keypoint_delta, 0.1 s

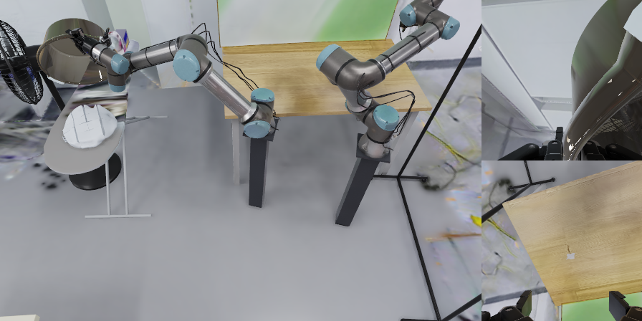R 812 879 1522, 14 86 49, -97 3 24, 87. L -778 840 1447, -83 -17 53, -14 98 10, 17. Camera 2027, 0 77 64, 100 0 0

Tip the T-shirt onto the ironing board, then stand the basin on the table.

L524482619504535499494567509
